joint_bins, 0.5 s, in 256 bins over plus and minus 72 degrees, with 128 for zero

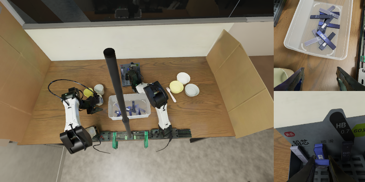R joints 31 119 67 32 17 18, 518 -6 119, 92 20 -34, 14 -97 -20, 18. L joints 20 64 54 -84 42 97, 173 196 181, 18 -64 -75, -96 -28 1, 49. Camera -166 -43 1007, 48 -2 -88, -4 -100 0

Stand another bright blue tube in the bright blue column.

128 127 127 128 128 128 12 128 128 128 128 128 128 138
